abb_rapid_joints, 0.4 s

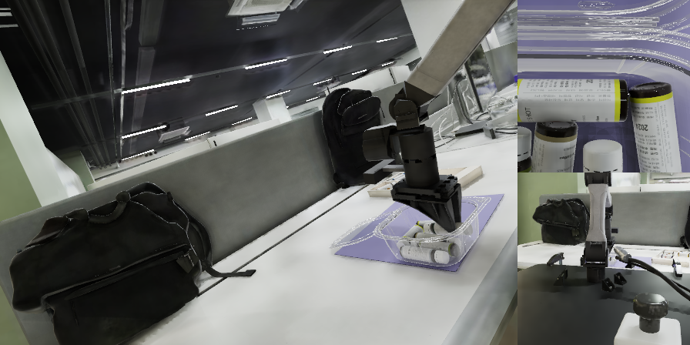R joints 12 107 70 -43 3 11, 324 68 35, 19 -1 -98, 0 -100 1, 19. Camera 70 577 300, 86 -51 -6, -49 -79 -38
MoveAbsJ [11.8,106.7,70.3,-43.1,3.0,11.4], vmax, fine, tool0;
g_MoveTo 19.1;

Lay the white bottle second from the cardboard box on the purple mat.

MoveAbsJ [4.8,102.5,85.5,-60.5,3.3,13.5], vmax, fine, tool0;
g_MoveTo 0.0;
